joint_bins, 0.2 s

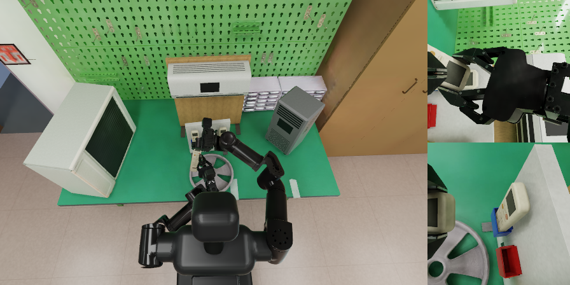R joints -74 -12 69 -71 -146 33 -72, 542 90 285, 28 32 -90, 3 -94 -33, 46. L joints -8 15 -48 -115 13 21 72, 487 74 278, 94 33 5, 33 -94 -5, 0. Camera -94 -1 1394, 52 0 -86, 0 -100 0

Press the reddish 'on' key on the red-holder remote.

128 128 128 128 128 128 128 4 126 129 129 130 130 126 126 0
